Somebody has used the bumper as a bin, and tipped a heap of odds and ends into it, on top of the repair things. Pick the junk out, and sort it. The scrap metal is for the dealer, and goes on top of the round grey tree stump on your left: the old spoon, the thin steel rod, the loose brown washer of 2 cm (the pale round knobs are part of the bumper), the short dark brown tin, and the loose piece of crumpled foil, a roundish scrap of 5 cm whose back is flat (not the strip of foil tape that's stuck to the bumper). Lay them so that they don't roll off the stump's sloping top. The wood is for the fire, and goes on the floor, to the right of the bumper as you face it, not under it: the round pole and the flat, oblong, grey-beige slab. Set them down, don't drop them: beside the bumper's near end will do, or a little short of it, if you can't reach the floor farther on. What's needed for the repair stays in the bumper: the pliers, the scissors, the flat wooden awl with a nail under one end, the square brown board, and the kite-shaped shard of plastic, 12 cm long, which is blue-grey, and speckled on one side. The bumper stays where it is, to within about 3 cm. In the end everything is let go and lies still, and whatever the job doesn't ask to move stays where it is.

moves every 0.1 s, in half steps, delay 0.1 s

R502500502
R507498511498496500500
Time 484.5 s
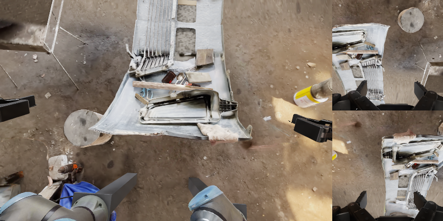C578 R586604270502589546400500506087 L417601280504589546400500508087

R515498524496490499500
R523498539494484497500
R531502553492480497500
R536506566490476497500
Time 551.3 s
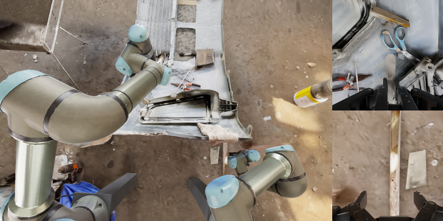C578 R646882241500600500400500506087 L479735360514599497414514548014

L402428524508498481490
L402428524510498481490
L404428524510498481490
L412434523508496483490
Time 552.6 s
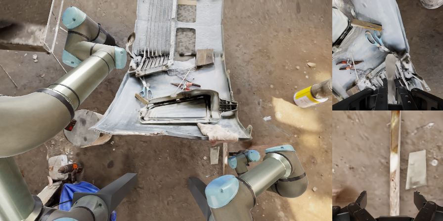C578 R646882241500600500400500506087 L448712369534594508416527548014

L351658498501496512490
L277736475502494518490
L340672474501496512490
L313700439502496514490
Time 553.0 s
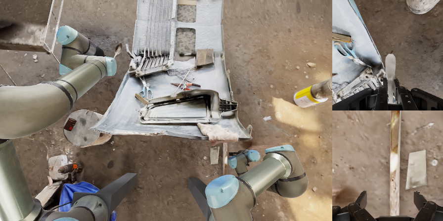C578 R646882241500600500400500506087 L417745366526596510413519546014

L271742391500496518490
L298714398498496516490
L309710360496494515490
L305728307496494517490
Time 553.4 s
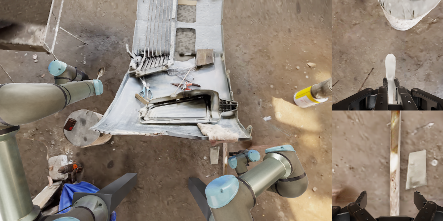C578 R646882241500600500400500506087 L385778351517598511411511544014

L327700322496494515490
L367674307494498513490
L382668283492496513490
L401646305493496511490
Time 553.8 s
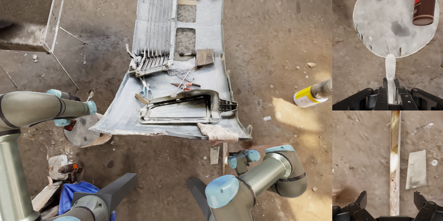C578 R646882241500600500400500506087 L353818312507599508409503541014

L439610330493498509490
L457588350495500507490
L461588348493498507490
L487538431
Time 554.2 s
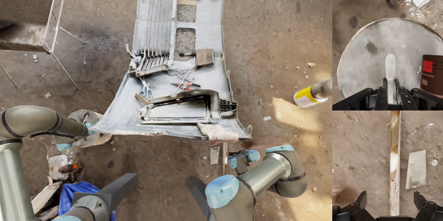C578 R646882241500600500400500506087 L343836283501600504408500540014

L500510480
L501502494
L501502496
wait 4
L500512500
L500522502
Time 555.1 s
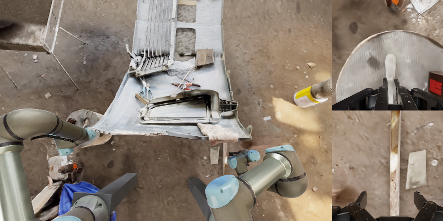C578 R646882241500600500400500506087 L343837280501600504408500539014

L500522502
L500512502
L500504500
L500502502
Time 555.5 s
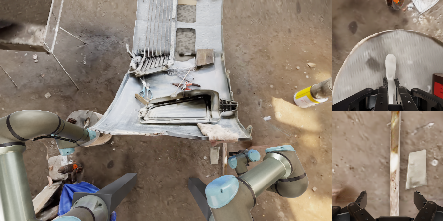C578 R646882241500600500400500506087 L342840280501600504408500539014

L500502502500500500514
L500500502500500500514
L500500502500500500514
L500500500500500500505
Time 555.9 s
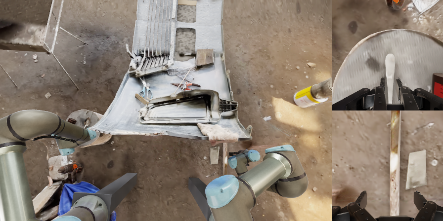C578 R646882241500600500400500506087 L343840280501600504408500539028

hold
hold
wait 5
L500480500
L500460500
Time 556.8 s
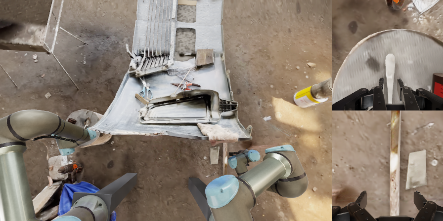C578 R646882241500600500400500506087 L343840280501600503408500539028

L500430502
L500414504
L515400526502502498500
L530398549501502496500
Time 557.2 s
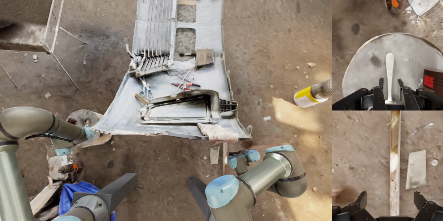C578 R646882241500600500400500506087 L343826281501600504408500539028

L547406573501504494500
L554416580501502492500
L559422587501504492500
L559422587501502492500
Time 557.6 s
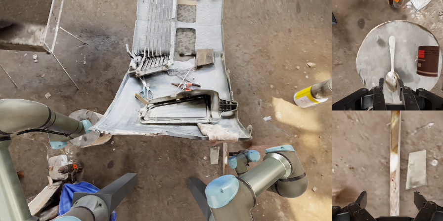C578 R646882241500600500400500506087 L352810295506600504409504541028

L559422587501504494495
L559424587503504492495
L559422587503504492494
L559422587503502492500
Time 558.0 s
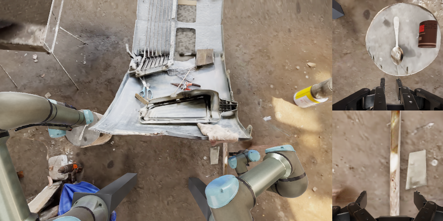C578 R646882241500600500400500506087 L363796311511599505410508543023

L563420585501502494500
L567420582501504494500
L570418578501504492500
L572418574503504492500
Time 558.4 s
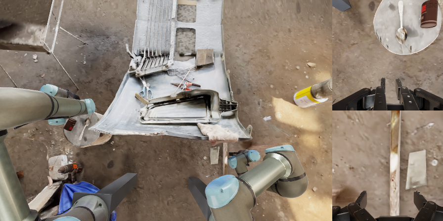C578 R646882241500600500400500506087 L375782325515599505412511545022

L577418567503504492500
L580416563503504492500
L584416558501502492500
L585414554501502494500
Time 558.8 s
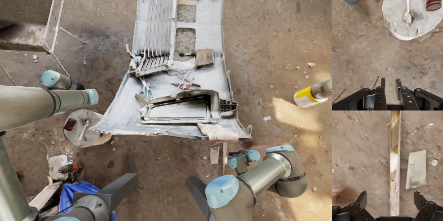C578 R646882241500600500400500506087 L389767337521598506413516547022

L590416547501502494500
L594416543503504494500
L597418536501504494500
L596418530501504494500
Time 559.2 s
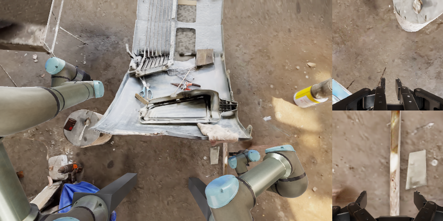C578 R646882241500600500400500506087 L406752345524597507415518549022

L598418526501502494500
L600416524503502494500
L601418522501502494500
L599418522501504494500
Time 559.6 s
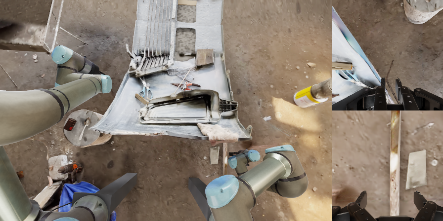C578 R646882241500600500400500506087 L424738349528596507416521550022

L600420524501504494500
L600418524501502494500
L593424523501502494500
L587428521501502494500
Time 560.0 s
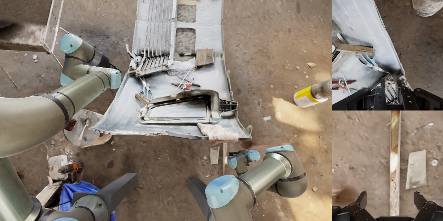C578 R646882241500600500400500506087 L441724353532595507418524552022

L566444516
L550456512
L525478505
L512490502
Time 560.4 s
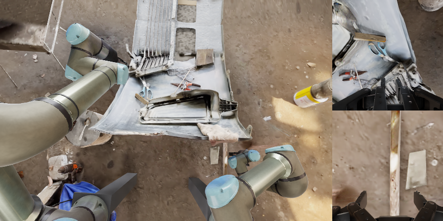C578 R646882241500600500400500506087 L451716356533594507419525553022

L502498500
hold
L507502505
L529518519498500502500
L559540539495500509500
L593566553490500513500
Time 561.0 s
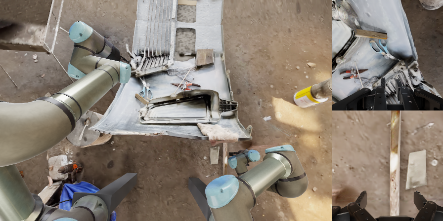C578 R646882241500600500400500506087 L456718359532595506418524552022

L622582561488500520500
L646600558489500522500
L665612550491500525500
L674622537491500527500
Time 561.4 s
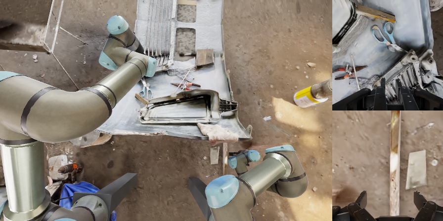C578 R646882241500600500400500506087 L481735370519598500416517551022

L678624520495500527500
L674622503497502527500
L662616486499502524500
L642604476501502524500
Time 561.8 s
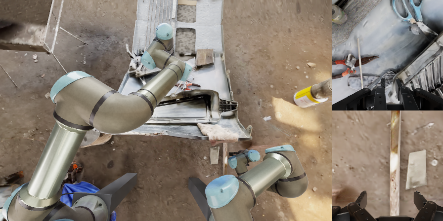C578 R646882241500600500400500506087 L513756372502600497414503551022

L615590472502500520500
L585568473502500516500
L552544481501500508500
L521520489
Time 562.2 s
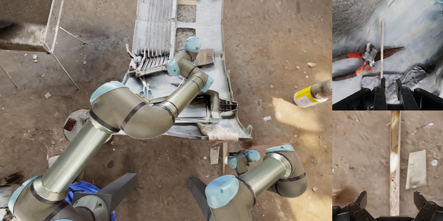C578 R646882241500600500400500506087 L530769367492600499415494552022

L503508496
L500504498
hold
hold
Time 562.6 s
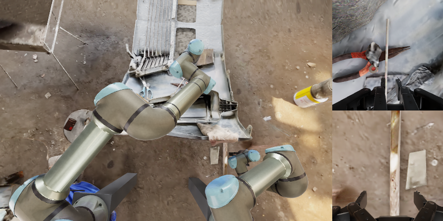C578 R646882241500600500400500506087 L531770367492600499415493552022

hold
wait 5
L502510500
L504518500
L506524499
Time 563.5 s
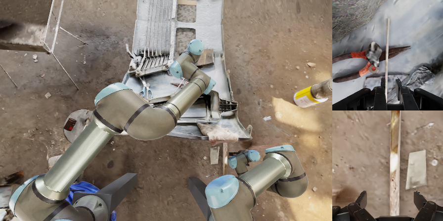C578 R646882241500600500400500506087 L531772367492600499415493552022

L504518500
L502518500
L502516500
L502516500
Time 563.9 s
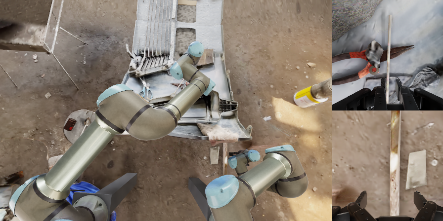C578 R646882241500600500400500506087 L532775367492600499415493552022

L502514502
L500510502
L500508502
L498508500
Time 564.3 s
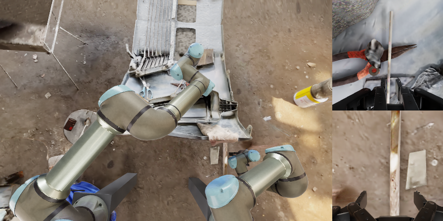C578 R646882241500600500400500506087 L532777367492600499415493552022

L498510500
L498510502
L500508502
L498508502
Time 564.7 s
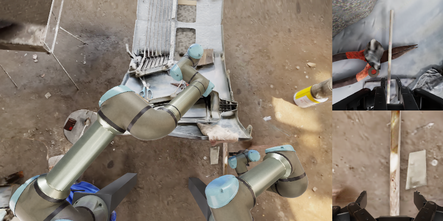C578 R646882241500600500400500506087 L532779367492600499415493552022

L498506500
L498506502
L498506502
L498506500
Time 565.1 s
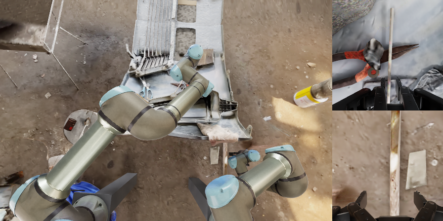C578 R646882241500600500400500506087 L532781367492600499415493552022

L498504500
L498504502
L498506502
L498506502
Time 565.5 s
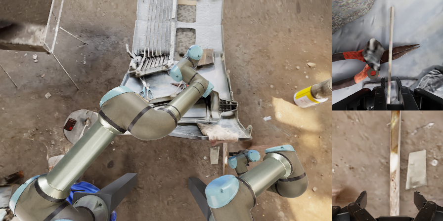C578 R646882241500600500400500506087 L532781367492600499415493552022

L498504500
L498504502
L498504502
L498506502
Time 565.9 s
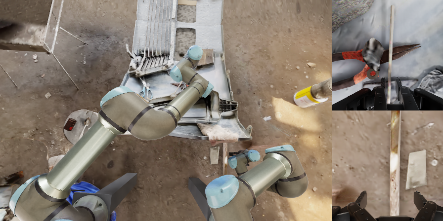C578 R646882241500600500400500506087 L532782366492600499415493552022

hold
hold
hold
hold
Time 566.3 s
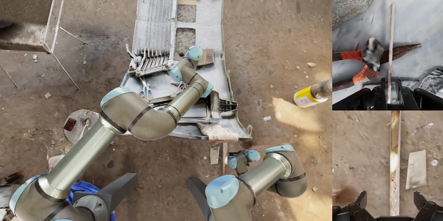C578 R646882241500600500400500506087 L531783367492600499415493552022

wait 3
L500498500500500500479
L500500500500500500479
L500500500500500500480
L500500500500500500495
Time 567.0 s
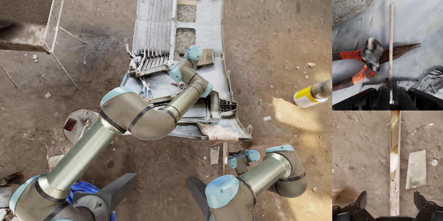C578 R646882241500600500400500506087 L531783367492600499415493552006

L500500500500500500495
L500500500500500500495
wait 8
L500482500
L502464500
L502438502
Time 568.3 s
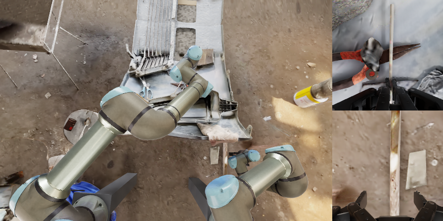C578 R646882241500600500400500506087 L531781366491600499415493552006

L505426505
L489408505
L475394507502500498495
L440396505501500492495
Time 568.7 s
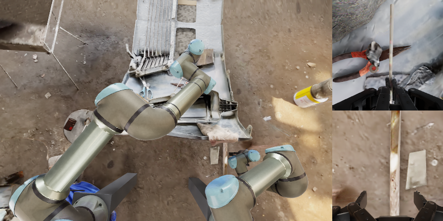C578 R646882241500600500400500506087 L529766367492600499415493552006

L420408506502498488495
L402420504502498486495
L400422502502498488495
L400424502502498488495
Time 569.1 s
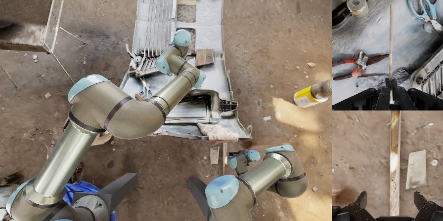C578 R646882241500600500400500506087 L513750368500600500414500551006

L400424502502498488495
L400424502502498486495
L400422502502498486495
L398422503502498488495
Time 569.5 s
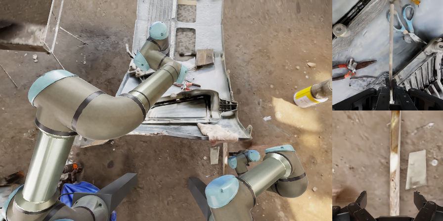C578 R646882241500600500400500506087 L495737368508600501413506550006

L400424502502498488495
L400424502502498488495
L400424502502498486495
L398424503504498487495
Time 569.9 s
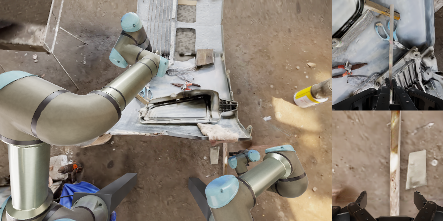C578 R646882241500600500400500506087 L476724369516599503413513549006

L398424503504498487495
L399424500502498488495
L399424500502500486495
L399426500502500486495
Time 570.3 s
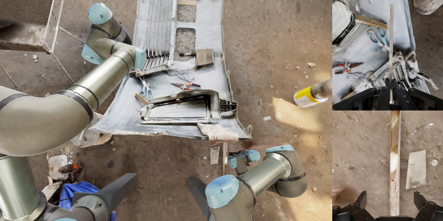C578 R646882241500600500400500506087 L457710369524597505414519548006

L397426501502498488495
L405430502502498488495
L413434501503498490495
L436448502503500492495
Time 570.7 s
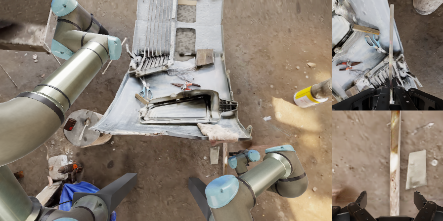C578 R646882241500600500400500506087 L439698369532595506416525548006

L452460502501498494495
L478480503
L490488501
L500496500
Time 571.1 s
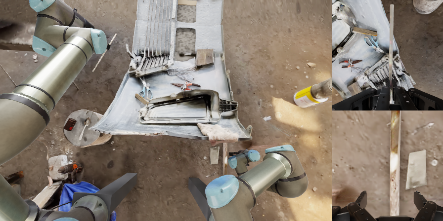C578 R646882241500600500400500506087 L433694369534594507416527547006

L500496500
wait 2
L496506502
L481534506
L457576511502498502495
L433620512504498503495
L410656507505496505495
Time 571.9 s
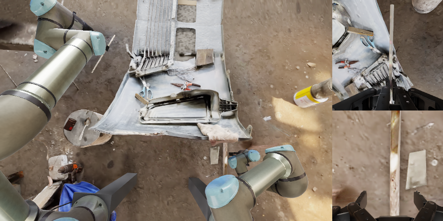C578 R646882241500600500400500506087 L427704371533594509415526547006

L391686495505496507495
L376710479505494507495
L366728458507494509495
L359740435507494509495
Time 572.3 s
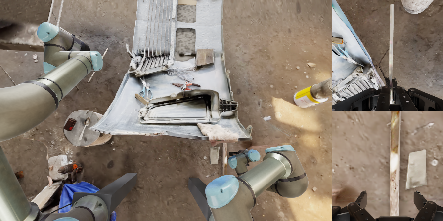C578 R646882241500600500400500506087 L406740369529595514413520545006

L358744409507494509495
L362742382505492509495
L372734359505492509495
L386718341505492509495
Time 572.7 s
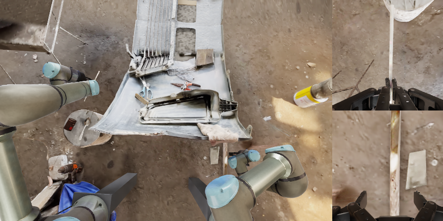C578 R646882241500600500400500506087 L380783350522595520410512542006

L402700329505494509495
L419678321503494510495
L436654323501494510495
L451630331501494510495
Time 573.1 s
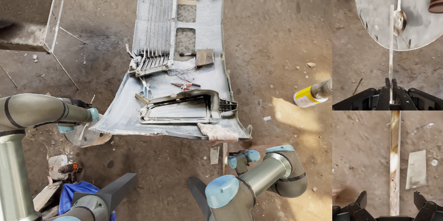C578 R646882241500600500400500506087 L364816319515596524408505538006

L467606349501496508495
L480582371501496506495
L488558403
L494534438500498504495
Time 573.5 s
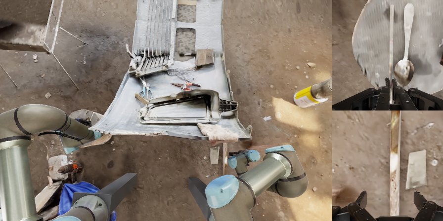C578 R646882241500600500400500506087 L359832295511596525407501536006

L498516470
L501506490
L501504496
L501504496
